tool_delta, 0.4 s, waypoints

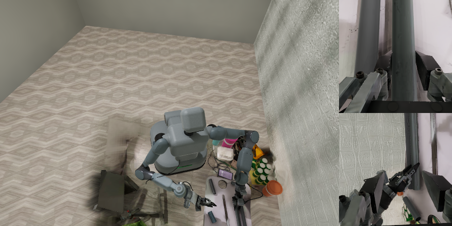R 339 1488 264, 89 37 -28, -38 93 3, 51. L 563 1639 264, -3 78 -62, -100 0 5, 29. Camera 1915, 0 78 62, 100 0 0

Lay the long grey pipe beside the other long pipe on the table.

R500500500500500500501 L499500501500500500511
